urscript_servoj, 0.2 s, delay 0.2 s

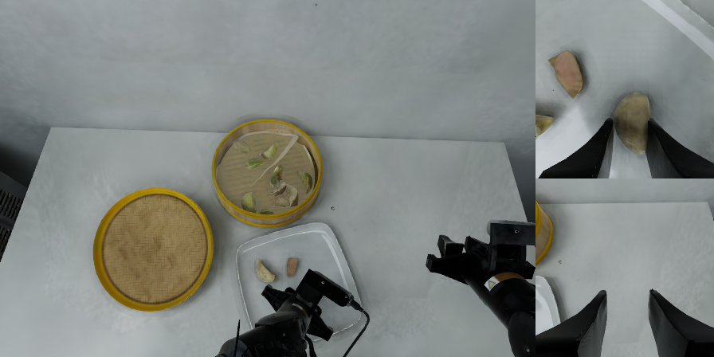R joints -4 62 -44 0 33 0, 304 -310 212, 68 -5 -74, -6 -100 1, 37. L joints -63 113 -67 21 29 -47, 225 -66 28, 32 -21 -93, -54 -84 0, 26. Camera 149 0 777, 43 1 -90, 2 -100 -1
servoj([-0.0730, 1.0826, -0.7758, -0.0063, 0.5710, 0.0000]) # right
rq_move(162) # right
servoj([-1.1076, 1.9678, -1.1625, 0.3662, 0.5043, -0.8257]) # left
rq_move(190) # left

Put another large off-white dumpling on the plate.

rq_move(173) # right
servoj([-1.1056, 1.9415, -1.1815, 0.3416, 0.5472, -0.7947]) # left
rq_move(157) # left
